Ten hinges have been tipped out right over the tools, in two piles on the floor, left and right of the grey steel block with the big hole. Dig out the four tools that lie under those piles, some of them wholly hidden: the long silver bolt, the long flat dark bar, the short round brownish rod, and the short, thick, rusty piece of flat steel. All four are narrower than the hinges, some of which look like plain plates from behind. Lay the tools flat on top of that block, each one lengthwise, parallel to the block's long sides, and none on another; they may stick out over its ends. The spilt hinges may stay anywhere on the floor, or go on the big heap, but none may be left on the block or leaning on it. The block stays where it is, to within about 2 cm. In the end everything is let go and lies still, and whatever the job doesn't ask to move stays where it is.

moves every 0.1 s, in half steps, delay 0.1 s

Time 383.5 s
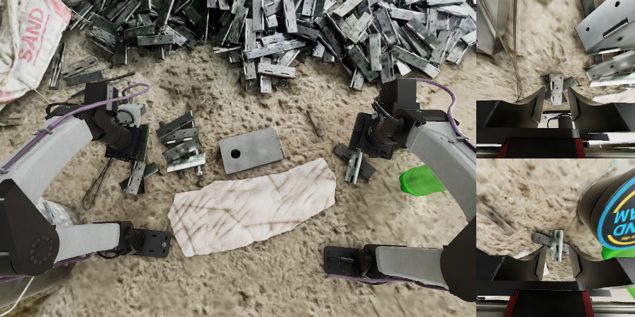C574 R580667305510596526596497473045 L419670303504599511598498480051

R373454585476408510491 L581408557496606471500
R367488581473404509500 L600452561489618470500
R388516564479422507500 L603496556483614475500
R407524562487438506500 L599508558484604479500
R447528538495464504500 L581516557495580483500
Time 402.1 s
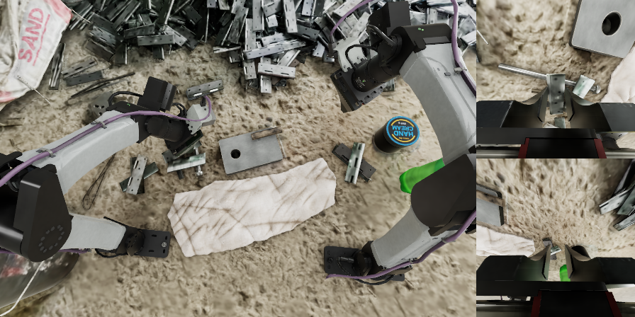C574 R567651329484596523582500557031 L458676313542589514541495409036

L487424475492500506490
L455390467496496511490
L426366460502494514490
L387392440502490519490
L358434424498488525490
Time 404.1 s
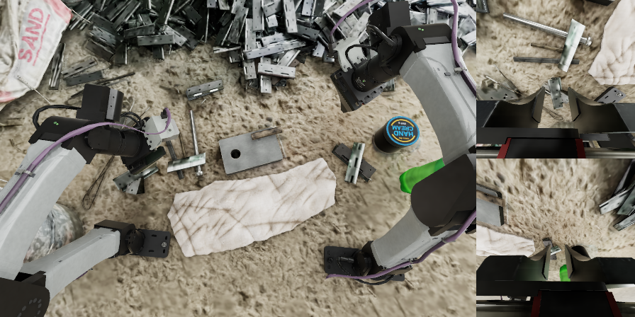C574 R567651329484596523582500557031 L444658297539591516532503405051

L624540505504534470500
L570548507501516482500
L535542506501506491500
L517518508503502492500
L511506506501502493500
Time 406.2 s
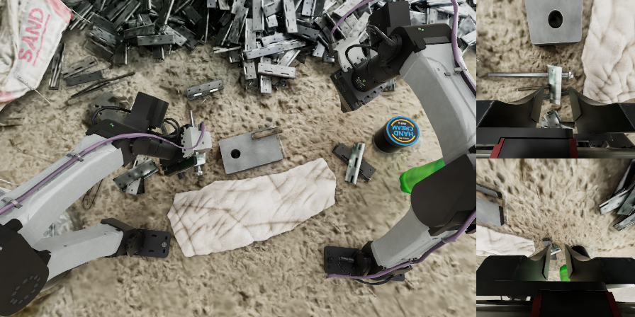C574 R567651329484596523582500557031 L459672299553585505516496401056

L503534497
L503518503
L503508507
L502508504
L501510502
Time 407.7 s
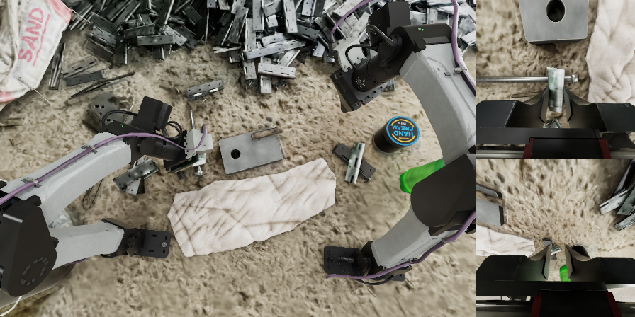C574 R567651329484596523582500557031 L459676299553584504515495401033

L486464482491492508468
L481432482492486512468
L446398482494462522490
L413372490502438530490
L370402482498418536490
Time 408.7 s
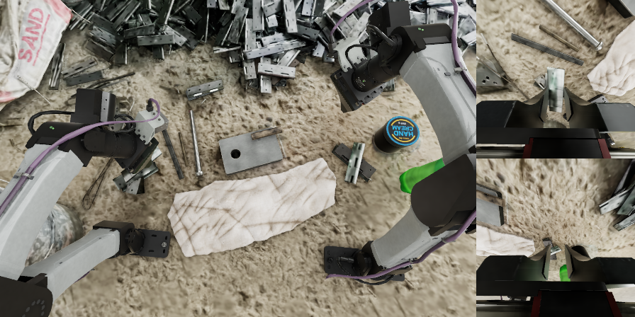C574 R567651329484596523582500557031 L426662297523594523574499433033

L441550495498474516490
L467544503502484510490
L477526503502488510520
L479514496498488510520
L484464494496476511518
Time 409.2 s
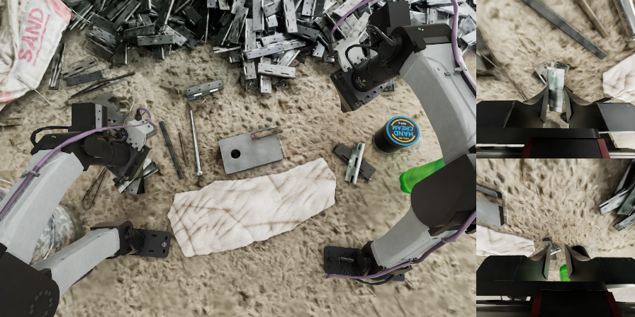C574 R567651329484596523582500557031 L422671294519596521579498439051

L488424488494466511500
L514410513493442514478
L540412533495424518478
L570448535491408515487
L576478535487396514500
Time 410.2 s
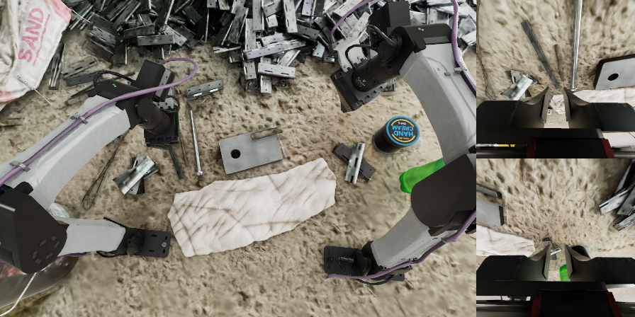C574 R567651329484596523582500557031 L449664308500599515600499508030

L503546527507472506500
L490526517507484506500
L487514510506490508500
L488504512506490508500
L487502510504492509500
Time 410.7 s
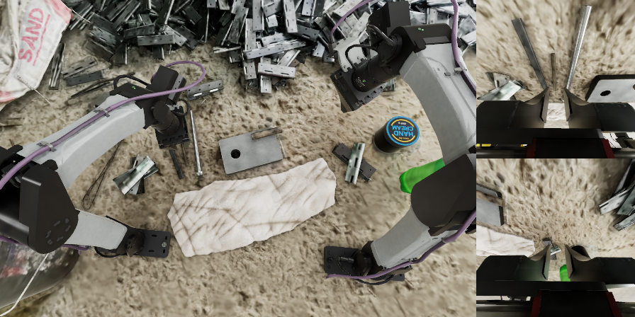C574 R567651329484596523582500557031 L452671311499599515598498521030

L486504508504492509500
L485502506504492509500
L485500506504492509500
L487500506503494507500
L492500501
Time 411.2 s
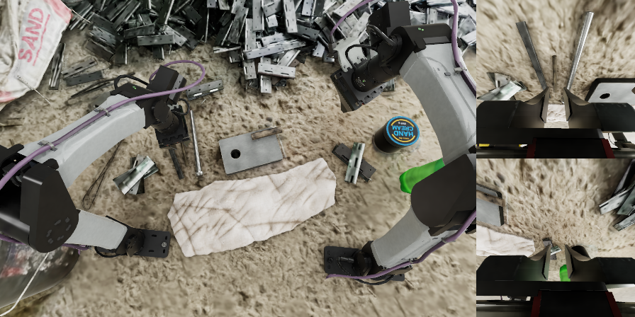C574 R567651329484596523582500557031 L450671312496598517597500524030

L496500500
hold
hold
hold
hold
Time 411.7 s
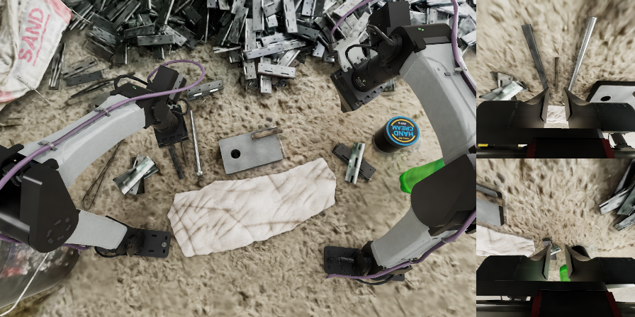C574 R567651329484596523582500557031 L450671313494598517597501526030

L504526509498504496500
L508550523500506496500
L506560513498504496500
L503554501497502499500
L503526501
L505510507
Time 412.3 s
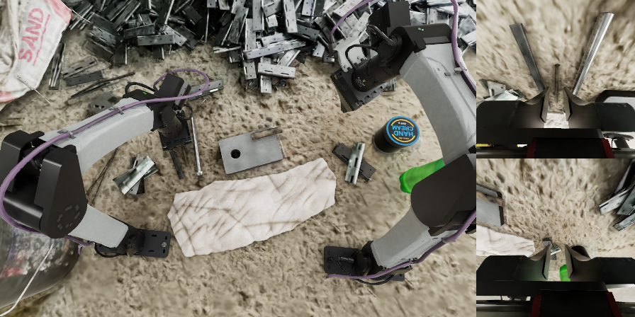C574 R567651329484596523582500557031 L450680312493599515597504525030

L506502508
L504502505
L503502503
L503502501
hold
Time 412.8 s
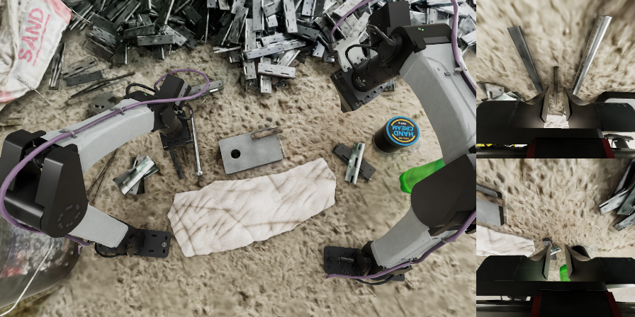C574 R567651329484596523582500557031 L450680313493598516597502525030

hold
hold
hold
L504504498498502496470
L506506498498502496470
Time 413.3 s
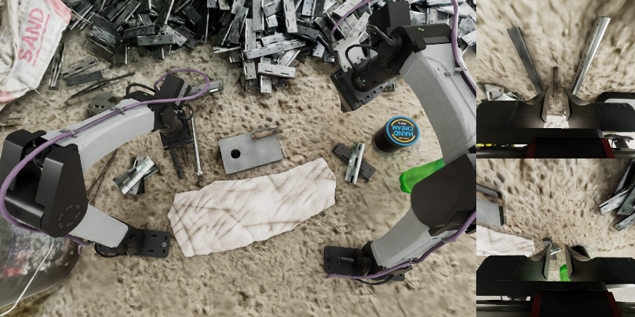C574 R567651329484596523582500557031 L451681314494598517597501525014

L500500489496502500486
L496494480492502501492
L494456476490514502492
L493418475492524501492
L509378476493564499492
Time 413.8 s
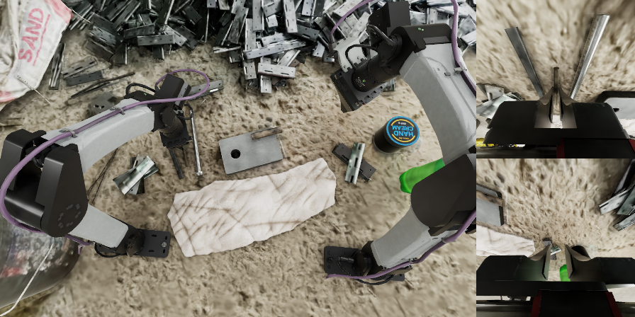C574 R567651329484596523582500557031 L450679312493599513598504521009

L529348487499598494492
L559364490501622491492
L581396480498634494492
L597438467495638498492
L603466466493638499492
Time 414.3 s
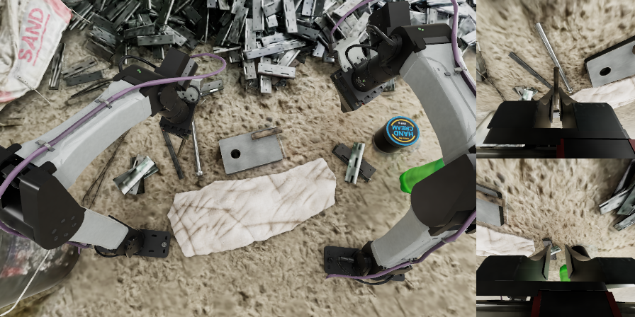C574 R567651329484596523582500557031 L462659314508598517590501455009

L611490470494634501492
L618498475496632500492
L619510488502610495492
L615520498505588491492
L568530501502550495492
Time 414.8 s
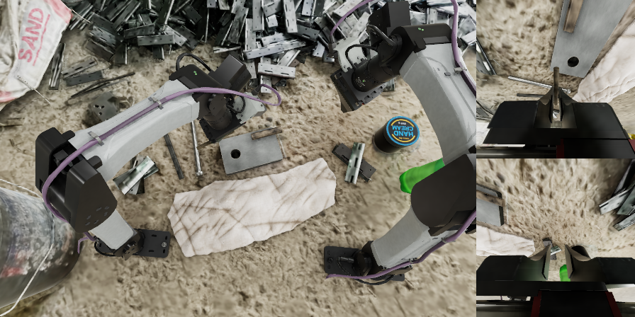C574 R567651329484596523582500557031 L484663310515599505535500406009

L535532505503524497491
L518514505502510495491
L512502502502506495491
L511496500500504496491
L510496498
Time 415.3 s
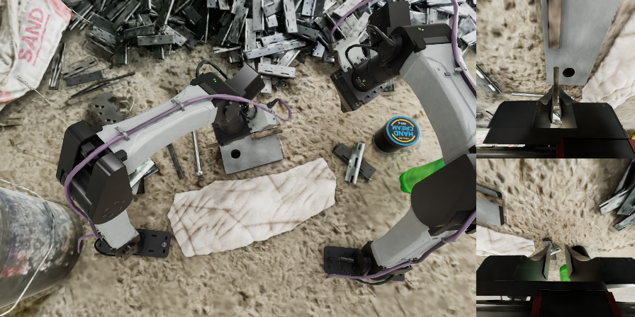C574 R567651329484596523582500557031 L487668311515599504526500403009

L509496496
L508496494
L509496496
L507496497
L506496498
L504496498
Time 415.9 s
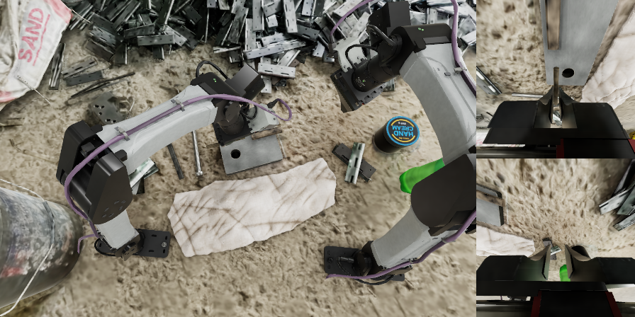C574 R567651329484596523582500557031 L487668311516599504525499403009

L504496500
L504498500
L503496501
L503496501
L503498501
L503496501
L503498501
L503498501
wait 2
L511518510504498500491
L519540520506494499491
L516552511504496500491
L504556500501500502491
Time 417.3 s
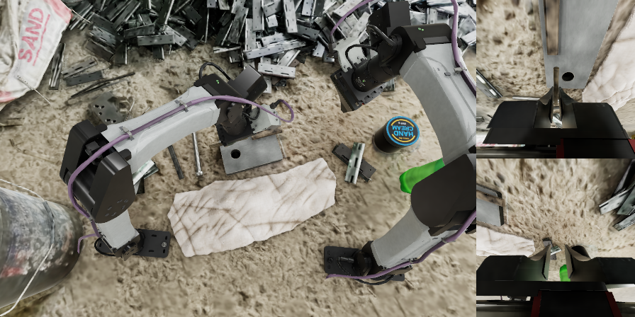C574 R567651329484596523582500557031 L490670312518598504524500403009

L493540494
L489528494
L489520496
L489518494
L486518493498496505491
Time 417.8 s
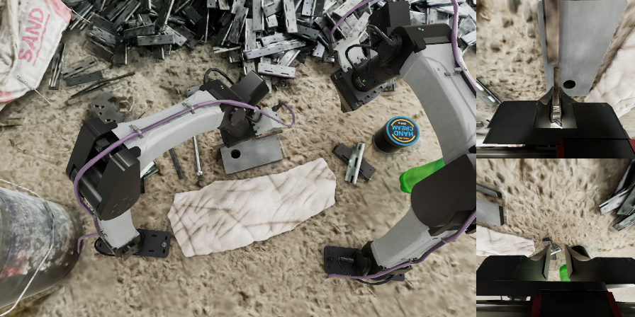C574 R567651329484596523582500557031 L491673312519598505524501403009

L486518493498496505491
L489516494498498505491
L492510497
L494506501
L496502500
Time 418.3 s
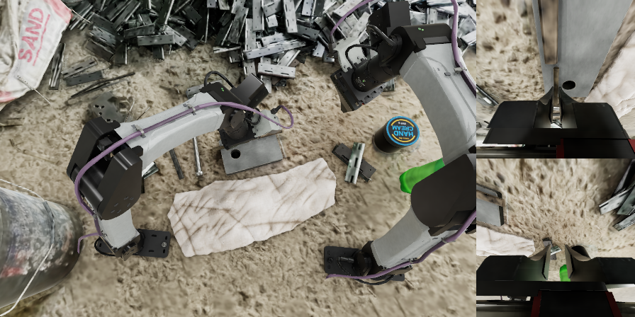C574 R567651329484596523582500557031 L490676311517598504524500403009

L496500502
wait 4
L496502502500498500514
L494504502500498500512
L489498496497496503510
L487494484491496504500
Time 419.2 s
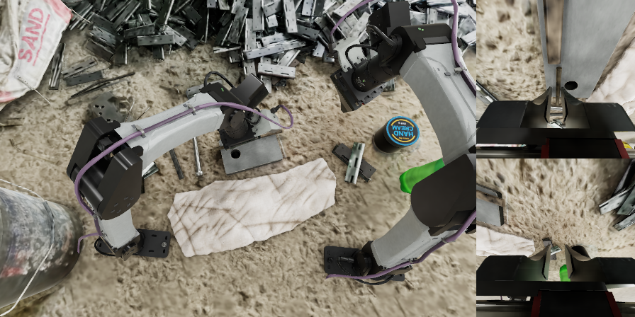C574 R567651329484596523582500557031 L490676312517598506524502403020

L478450485493478505500
L471408489495460504500
L449394494499422503500
L432388499504388500500
L410410498504366500518
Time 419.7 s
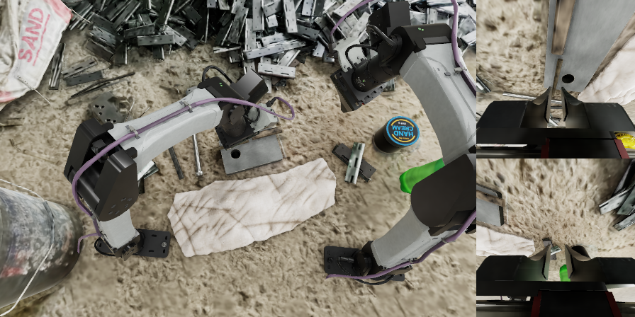C574 R567651329484596523582500557031 L487670311513599506545500411020

L401436497502354499518
L396468491496352502511
L399484489496352500500
L408504505500368496500
L418520516506384493500
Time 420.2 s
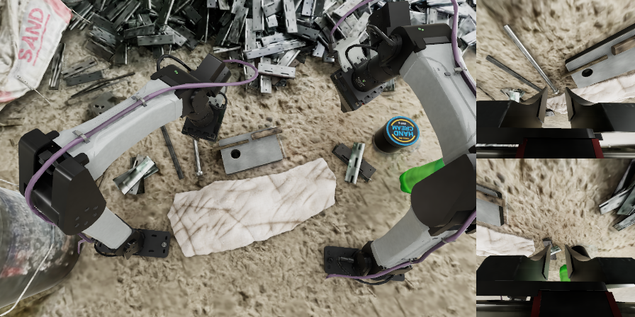C574 R567651329484596523582500557031 L469664312501599513597502477038

L452532514507428495500
L486538513505466496500
L506518515507488495500
L508504514507496495500
L507500510
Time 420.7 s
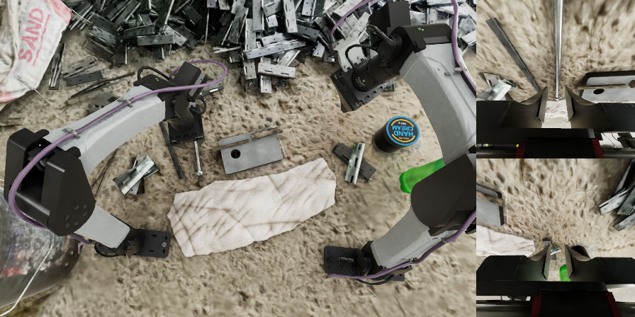C574 R567651329484596523582500557031 L460671312497599512599502515038

L502500504
hold
hold
hold
hold
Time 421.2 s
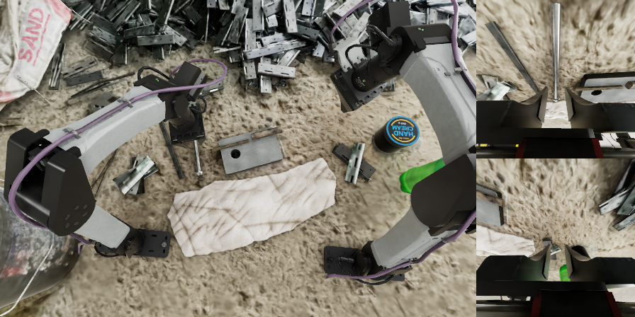C574 R567651329484596523582500557031 L460671313497599512599501515038

L507522512502496499500
L512548523504494498500
L506558513
L498554501498498501500
L497526499
L503510507
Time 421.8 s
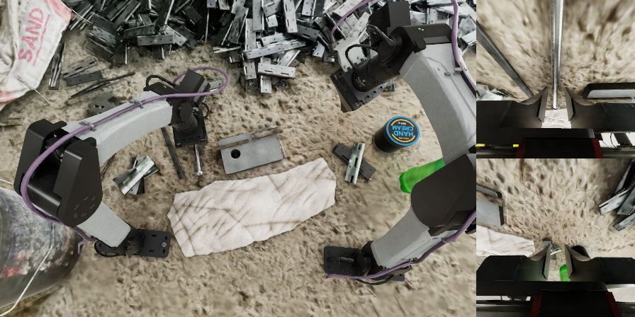C574 R567651329484596523582500557031 L460680312496599510599502517038

L503502507
L500502504
hold
hold
L500504500500502500462
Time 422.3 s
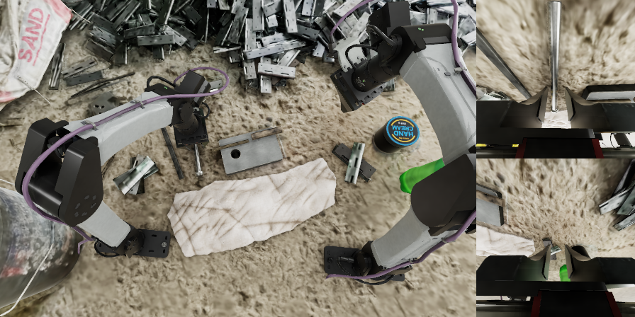C574 R567651329484596523582500557031 L461680314497599512599501517038

L500506500500502500462
L495500493496504502481
L493492483493504503485
L492456477490514502485
L493418475490524502485
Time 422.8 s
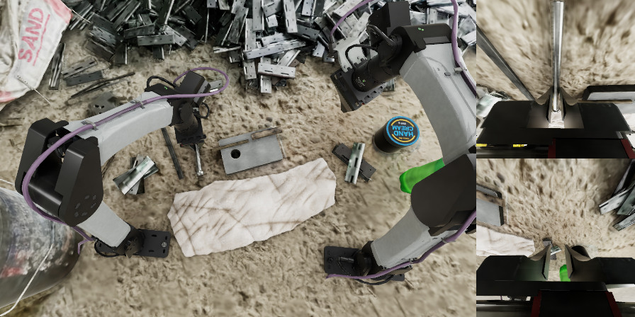C574 R567651329484596523582500557031 L460680313496599512599502517015

L513374470488564498490
L540336476492598492490
L583352475497622488490
L608386467497634488490
L616432452492638492490
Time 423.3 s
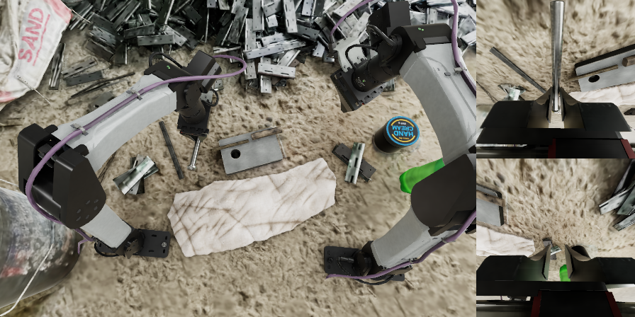C574 R567651329484596523582500557031 L472661313503599513594502466015

L616468450488638498490
L624492453489634500490
L632496458493632499490
L630502472501606491490
L619510483504580485490
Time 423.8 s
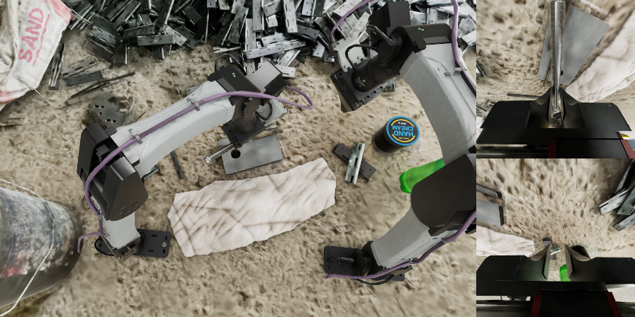C574 R567651329484596523582500557031 L496662307508600505546500411015

L560516498503542492490
L526520515503516497490
L511504519504504494490
L507490517504502494490
L506482515504502494490
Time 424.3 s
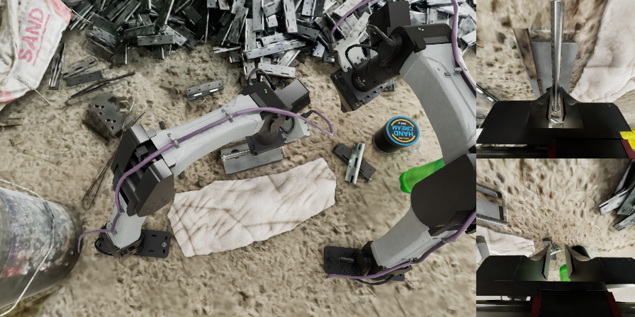C574 R567651329484596523582500557031 L506669304509600502526500403015

L503482512504504494490
L504482509504504494490
L502482510502504495490
L501482508
L502482506
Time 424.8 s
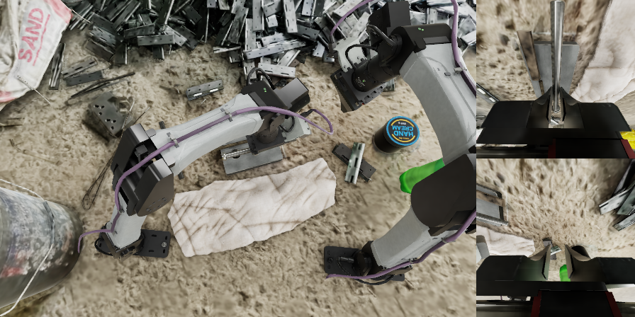C574 R567651329484596523582500557031 L506669305510599503525500403015

L503482503
L506484499
L506484499
L506484499
L503488497
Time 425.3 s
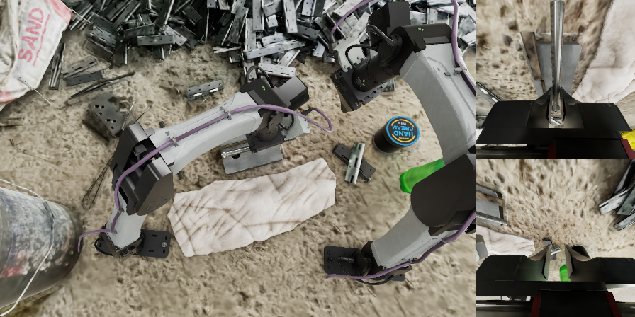C574 R567651329484596523582500557031 L506668306511599503524501403015

L500490496
L498494494
L498494494
L498494494
L498494494
L498494496
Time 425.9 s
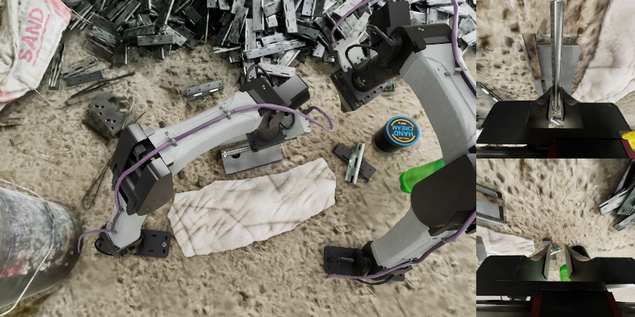C574 R567651329484596523582500557031 L506668306511599503524500403015

L499494498
L499496498
hold
hold
hold
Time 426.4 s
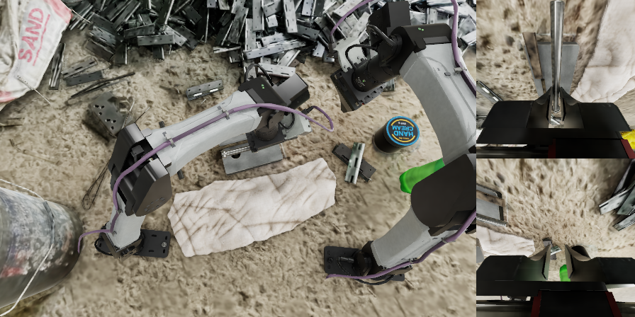C574 R567651329484596523582500557031 L506667306512599503524500403015

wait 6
L508524508502498499490
L518546516504498498490
L514556512502498499490
L508564508
L506558504
L507544506
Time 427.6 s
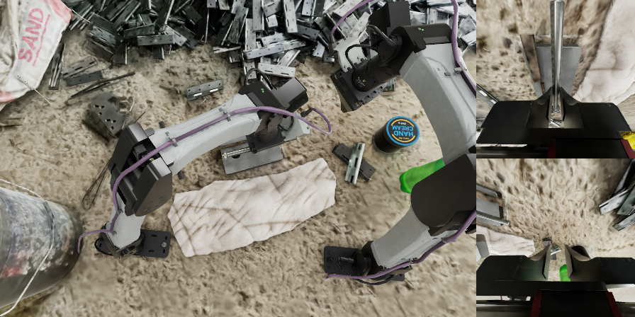C574 R567651329484596523582500557031 L506671306512599503524500403015

L514528512
L514524512
L511524510
L510524509
L508524508
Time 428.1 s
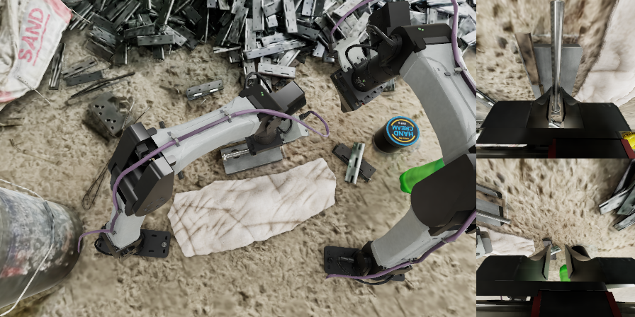C574 R567651329484596523582500557031 L506673306513599504524501403015

L504522505
L499522503
L498516501
L497508499
hold
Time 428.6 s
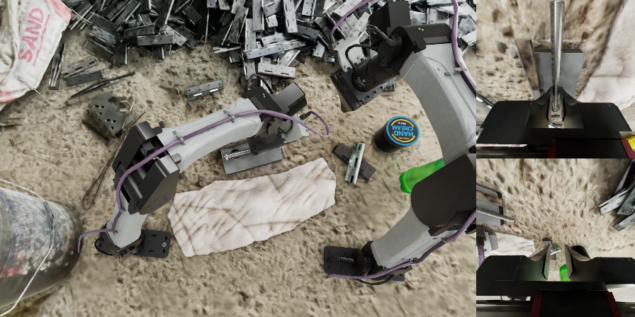C574 R567651329484596523582500557031 L507675307512599504524500403015

L496502502
L496502502
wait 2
L496502495497502503514
L493502494496502506512
L492496492496502506510
L490492491496500506500
L484452494497490503500
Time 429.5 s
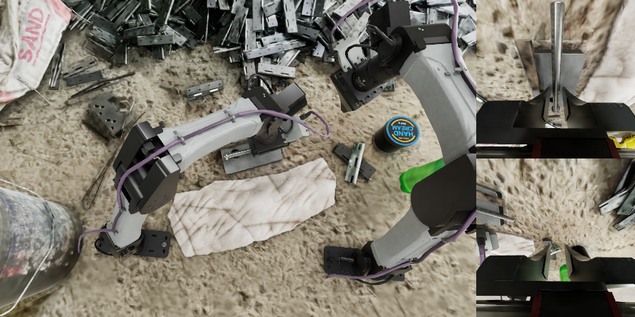C574 R567651329484596523582500557031 L507675307512599504525500403027

L480412498499480503500
L443396509505446496500
L405392517511416491500
L355418517510390493508
L345442519512378493508
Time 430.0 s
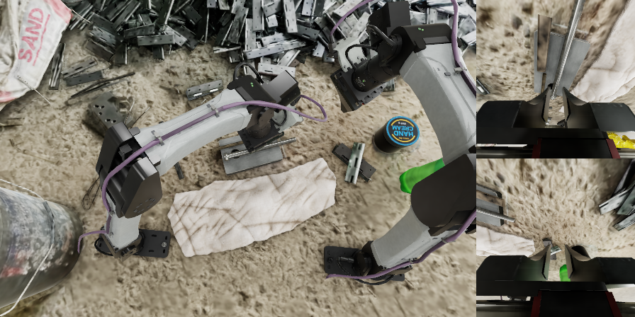C574 R567651329484596523582500557031 L495663307511599508556500417029

L351470514510374493505
L363486511510376493500
L366488512512376493500
L364484513515376494500
L357488518517382495500
